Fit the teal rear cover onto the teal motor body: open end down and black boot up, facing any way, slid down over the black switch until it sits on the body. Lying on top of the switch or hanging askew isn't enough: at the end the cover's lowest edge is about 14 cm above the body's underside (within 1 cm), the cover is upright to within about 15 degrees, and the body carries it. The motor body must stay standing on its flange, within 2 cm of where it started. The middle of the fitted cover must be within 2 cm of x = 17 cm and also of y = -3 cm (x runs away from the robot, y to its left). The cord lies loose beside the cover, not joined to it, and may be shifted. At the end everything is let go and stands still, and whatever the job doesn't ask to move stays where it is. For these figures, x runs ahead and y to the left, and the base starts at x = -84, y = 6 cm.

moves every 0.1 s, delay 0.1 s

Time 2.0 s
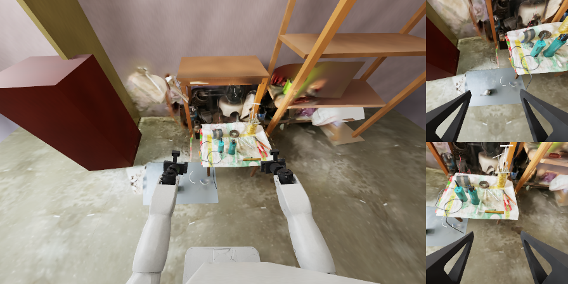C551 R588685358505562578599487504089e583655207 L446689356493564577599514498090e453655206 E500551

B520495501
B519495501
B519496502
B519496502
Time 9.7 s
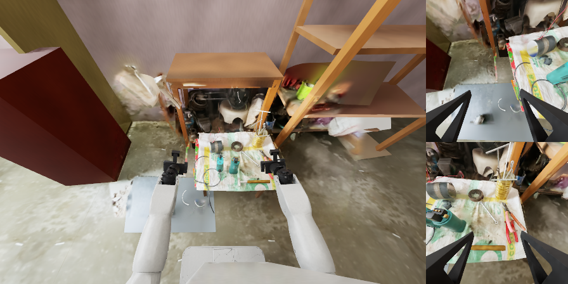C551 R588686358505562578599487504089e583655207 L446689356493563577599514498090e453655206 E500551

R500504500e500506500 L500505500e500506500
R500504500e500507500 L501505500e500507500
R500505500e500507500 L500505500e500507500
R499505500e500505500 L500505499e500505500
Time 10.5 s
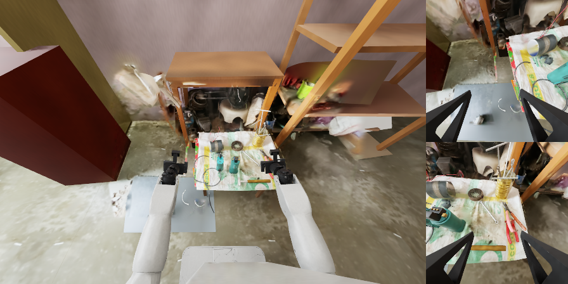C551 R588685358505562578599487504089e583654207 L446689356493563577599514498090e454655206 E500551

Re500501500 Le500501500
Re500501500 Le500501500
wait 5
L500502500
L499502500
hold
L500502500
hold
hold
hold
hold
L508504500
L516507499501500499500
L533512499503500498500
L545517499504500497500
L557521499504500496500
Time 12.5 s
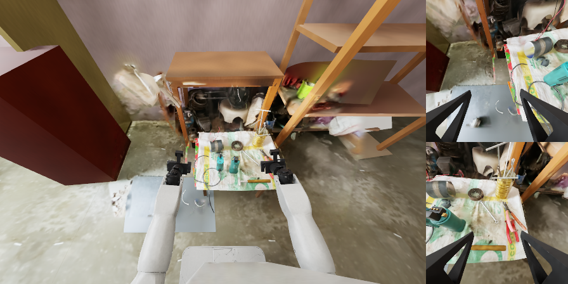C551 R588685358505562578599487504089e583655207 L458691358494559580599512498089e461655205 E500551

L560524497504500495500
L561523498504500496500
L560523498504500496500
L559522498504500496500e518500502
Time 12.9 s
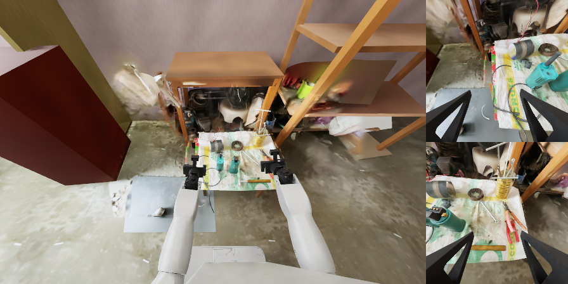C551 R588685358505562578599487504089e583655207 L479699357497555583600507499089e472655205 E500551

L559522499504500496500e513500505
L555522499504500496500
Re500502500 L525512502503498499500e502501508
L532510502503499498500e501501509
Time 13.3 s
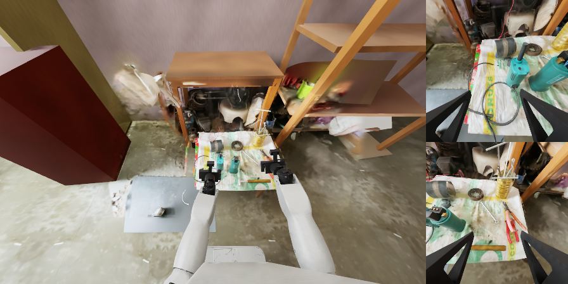C551 R588685358505562578599487504089e583655207 L499707355498552586600503500089e477654206 E500551

Re500502500 L521505503e493503509
L516511502501500500500
L524510501502500499500
L523511501
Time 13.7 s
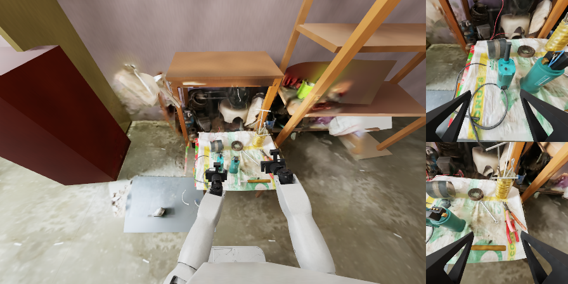C551 R588685358505562578599487504089e583655207 L507710356499548587600502500089e478654208 E500551

L521507500501500498500e497502509
L511501501e491503507
L498500504
L489502504
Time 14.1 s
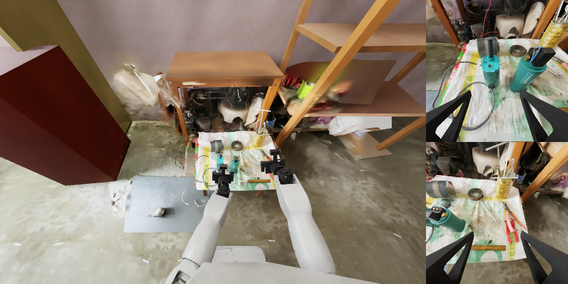C551 R588685358505562578599487504089e583655207 L515711356501548588600499499089e478654210 E500551

L497502501
hold
hold
hold
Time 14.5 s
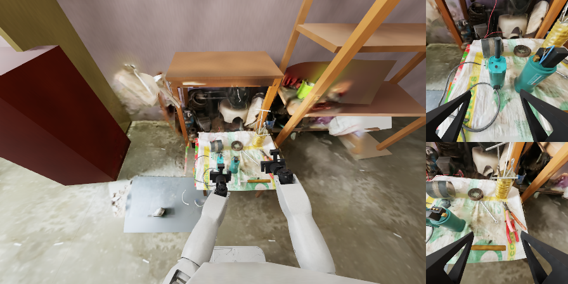C551 R588685358505562578599487504089e583655207 L513711356501548588600500500089e477654211 E500551

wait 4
L500502500
hold
hold
L500505506
L500508513
L501513524
L502514533e496498540
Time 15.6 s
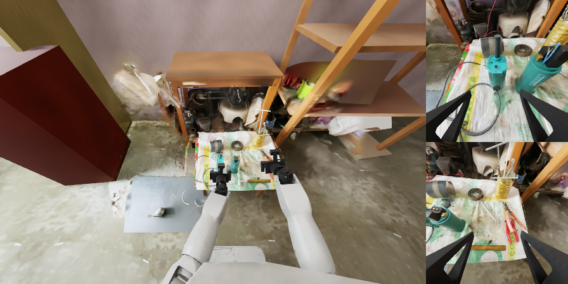C551 R588685358505562578599487504089e583655207 L514715362500548588600500500089e478653219 E500551

L502515536e496496546
L499512538502501501500
L494512533
L498513525
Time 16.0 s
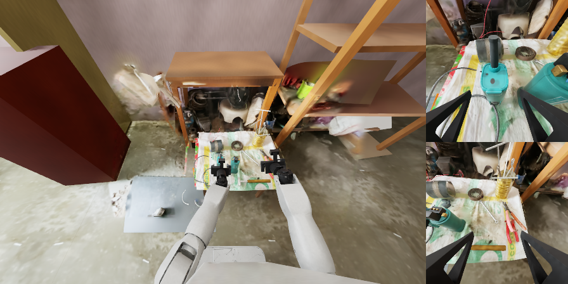C551 R588685358505562578599487504089e583655207 L513720374500546589600501500089e478651231 E500551

L502509518
L505506513e498496521
L502505506499500500460e495498513
L498503503500500501460
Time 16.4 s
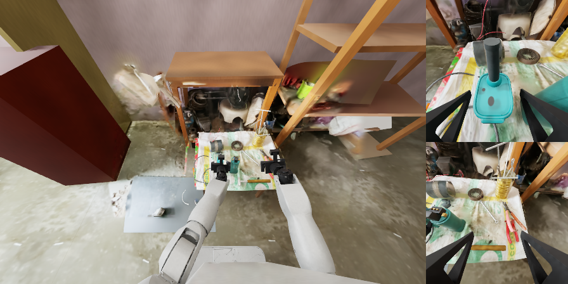C551 R588685358505562578599487504089e583655207 L516721379501547589600500499065e479649239 E500551

L492502503500499501460
L496503500500500500460
L498504499499500500460
L498504499499500500460
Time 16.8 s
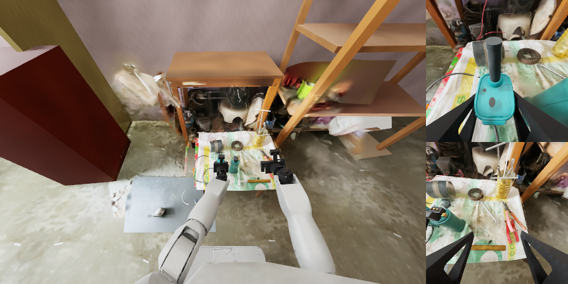C551 R588685358505562578599487504089e583655207 L515721379500546589600500500053e479649240 E500551

L498503499500500500460
L498503499
L498503500
hold
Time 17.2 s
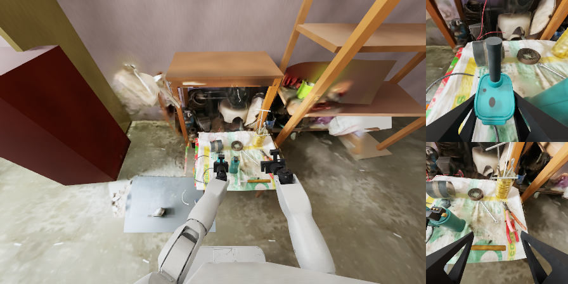C551 R588685358505562578599487504089e583655207 L515721379501546589600500499053e478649240 E500551

L499502500
L499503499
L500503499
L500502500
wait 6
L500494500
L500486500
L500469501500502500490
L503455502501503499490
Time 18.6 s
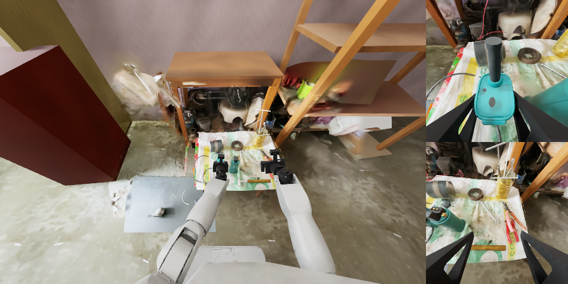C551 R588685358505562578599487504089e583655207 L514718378501549587600501498053e476650237 E500551

L505442502502504499490
L506437503503505499490e475506491
L508434503503507499490e474504496
L507436502502509499490
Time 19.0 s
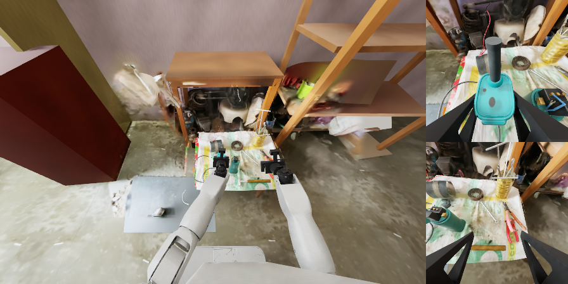C551 R588685358505562578599487504089e583655207 L517697378508549587600500491053e469652233 E500551

L506437502502508499490
L511437501503509499490
L519442500502510499490
L526445499502510499490
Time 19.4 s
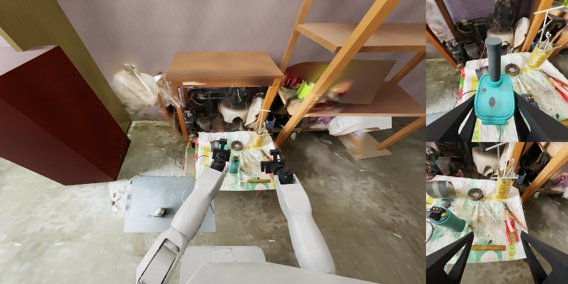C551 R588685358505562578599487504089e583655207 L518676377517549585598502479053e463652234 E500551

L537459498502509499490
L545472497503508498490
L547490495501506498490
L545499495501505498490
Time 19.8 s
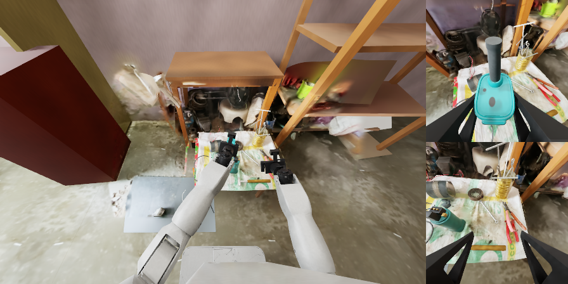C551 R588685358505562578599487504089e583655207 L533666376527548584595501469053e464651237 E500551

L530510497501503499490
L516515500
L506513502
L502510502
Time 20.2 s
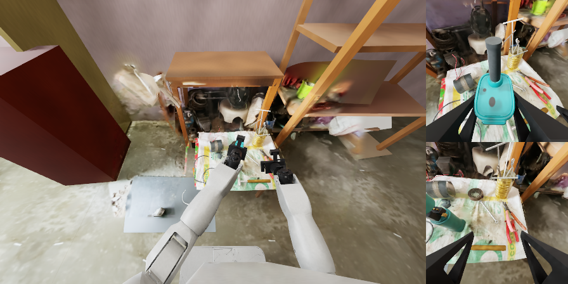C551 R588685358505562578599487504089e583655207 L541673375529549582594500467053e468650238 E500551

L503502501
L503497501
L504495501
L504495501
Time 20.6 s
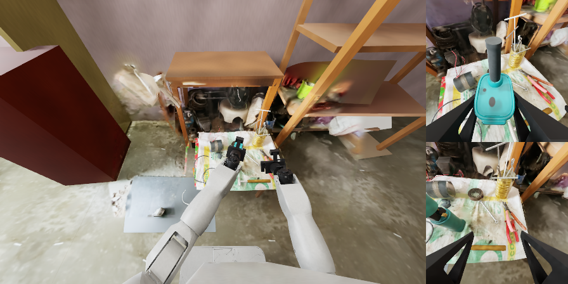C551 R588685358505562578599487504089e583655207 L540674375529548583594500467053e468650238 E500551

L503496501
L502498501
hold
hold
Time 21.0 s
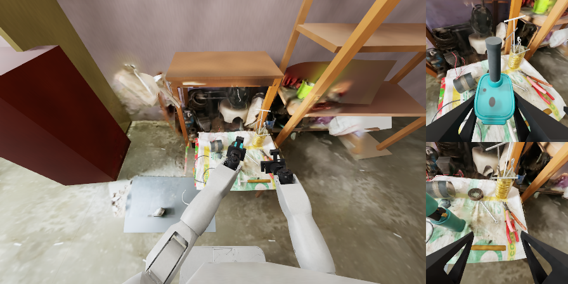C551 R588685358505562578599487504089e583655207 L541673376529547583594500467053e468650238 E500551

hold
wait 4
L500505500500501500504
L501509499
L500514500
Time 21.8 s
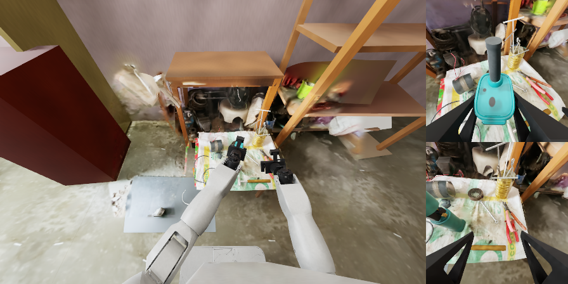C551 R588685358505562578599487504089e583655207 L542674376530547583594500466053e468650238 E500551

L498518500
L498519500
L498518499
L498517499
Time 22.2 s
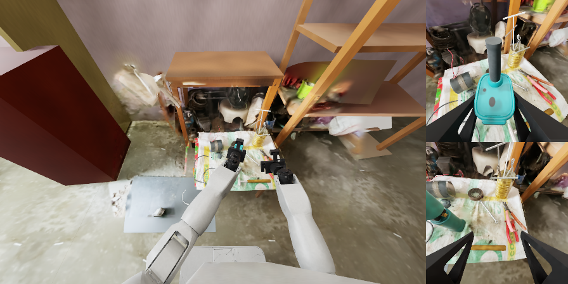C551 R588685358505562578599487504089e583655207 L542679376530547583594500466053e468650238 E500551

L498517499
L499513499
L499512499
L500511499e496501503
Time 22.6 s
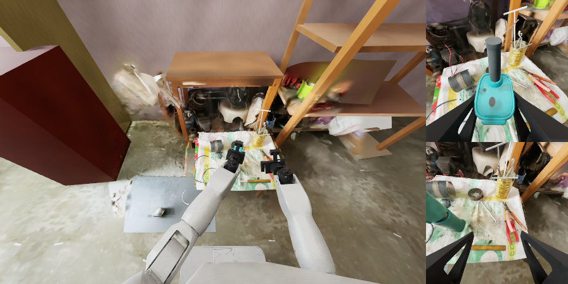C551 R588685358505562578599487504089e583655207 L541683376530547583594500466053e468650238 E500551

L500511499e495501503
L498509500
L497509501
L497510500
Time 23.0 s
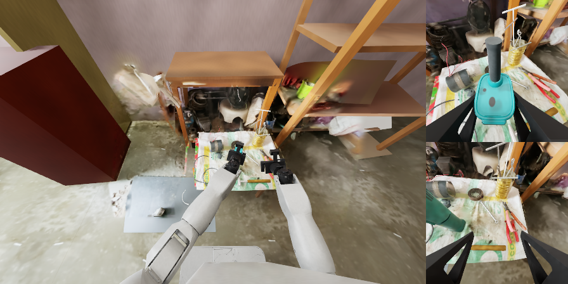C551 R588685358505562578599487504089e583655207 L542685375530547583594501466053e468650239 E500551

L498511500
L498508500
L498505500
L497505500
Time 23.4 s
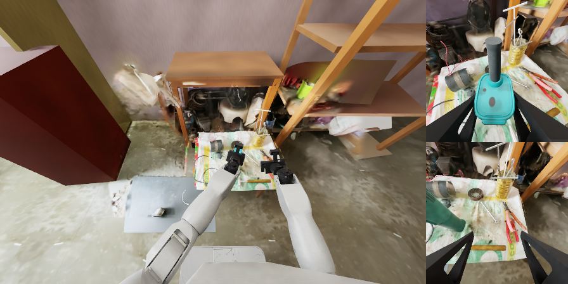C551 R588685358505562578599487504089e583655207 L542687376530546583594500466053e468650239 E500551

L498504500
L498504499
L498505499
L498505499
L499504499
L499503499
L500503500
L500503500
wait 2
L500502500
L500502500
L500502500
L500502500
hold
L499502500
L499502500500500500533
L500502499500500500533
L500502500500500500523
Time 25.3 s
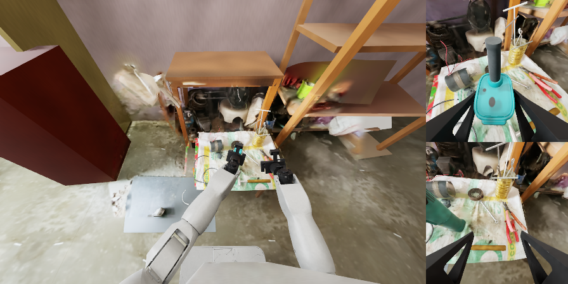C551 R588685358505562578599487504089e583655207 L542687376530547583594500466081e468650239 E500551

hold
hold
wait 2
L498498494
L496495489
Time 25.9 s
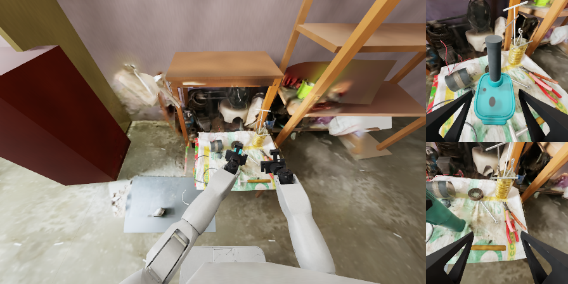C551 R588685358505562578599487504089e583655207 L542686376530547583594500466084e467650238 E500551

L492489480
L489490472
L487491469
L488493473
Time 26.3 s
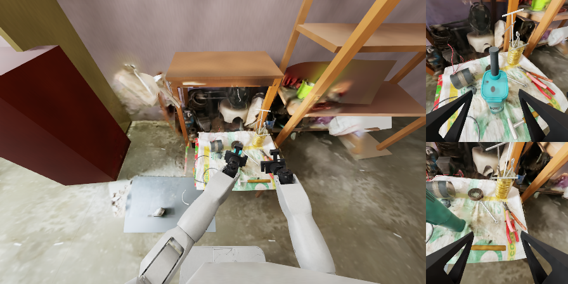C551 R588685358505562578599487504089e583655207 L539680367531546583594500465084e463652232 E500551

L490493479
L494496487
L496497490
L496497490
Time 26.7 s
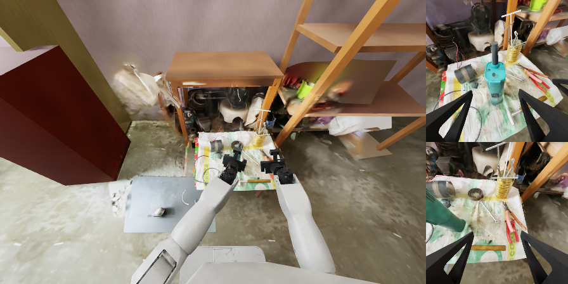C551 R588685358505562578599487504089e583655207 L537678360531547583594500465084e459653225 E500551

L495496491
L496497493
L496500492
L497501494
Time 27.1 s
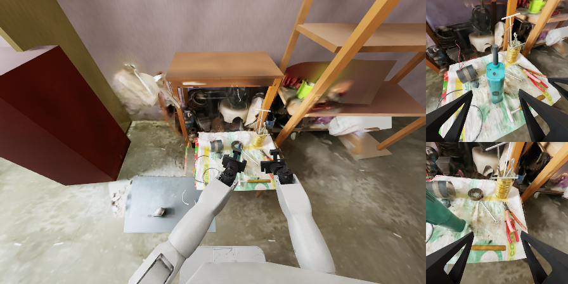C551 R588685358505562578599487504089e583655207 L536676358530546583594500465084e457654223 E500551

L497500495
L497499495
L497499494
L498501496
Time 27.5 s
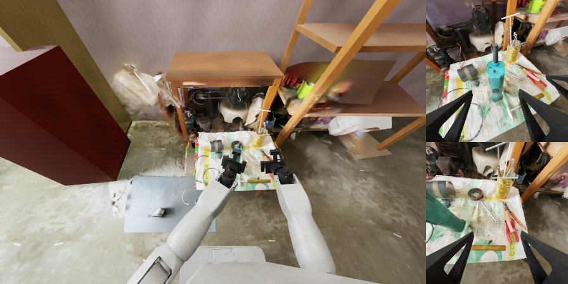C551 R588685358505562578599487504089e583655207 L535674356531546583594500465084e456654222 E500551

L498502498
L499502499
hold
L499502500
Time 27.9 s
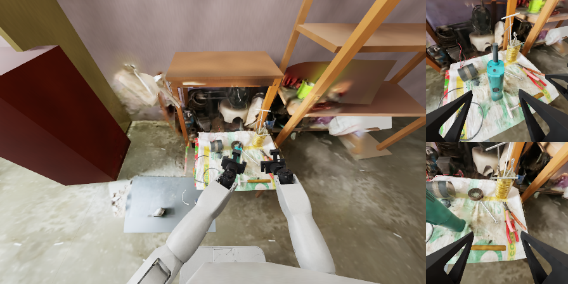C551 R588685358505562578599487504089e583655207 L535675356531546583594500465084e456654221 E500551

L499502500
L499502500
hold
hold
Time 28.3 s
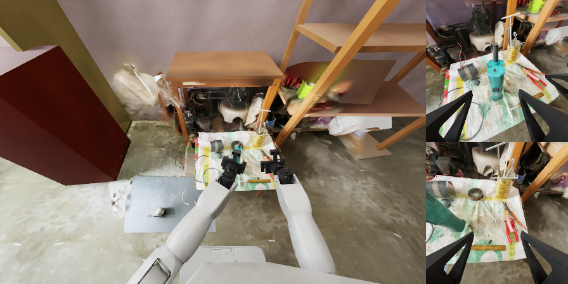C551 R588685358505562578599487504089e583655207 L534675356530546583594500465084e456654221 E500551

hold
hold
hold
hold
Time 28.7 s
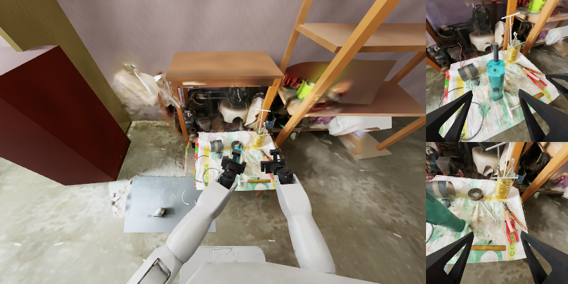C551 R588685358505562578599487504089e583655207 L534675356530546583594500465084e456654221 E500551

hold
hold
hold
hold
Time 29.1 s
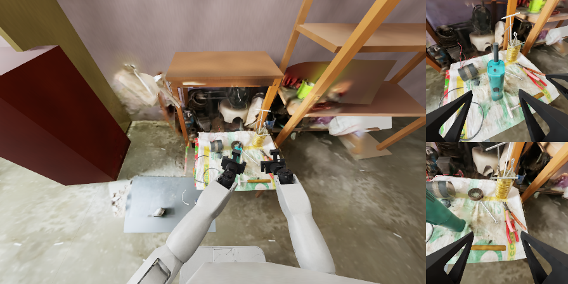C551 R588685358505562578599487504089e583655207 L534675356530546583594500465084e456654221 E500551

done
